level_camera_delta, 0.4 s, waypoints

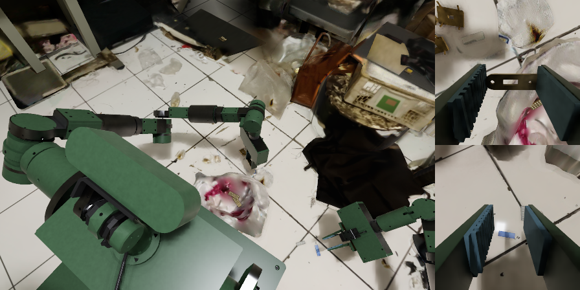R 367 836 145, -55 82 -14, -25 0 97, 28. L 139 867 460, 5 99 -15, 32 -15 -93, 45. Camera 974, 0 85 53, 100 0 0

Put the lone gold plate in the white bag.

R500500500500500500501 L423487358490513506496
